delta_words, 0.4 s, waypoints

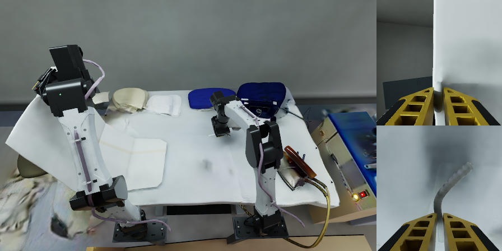R 144 827 522, -2 100 7, 20 7 -98, 6. L -419 408 399, -88 36 29, 38 92 1, 8. Camera 887, -1 83 56, 100 1 0

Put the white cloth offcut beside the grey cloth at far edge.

R left 30 down 17 away 94 tipaway 6 ccw 18 tipleft 2 close 4 L right 0 tipaway 0 close 8
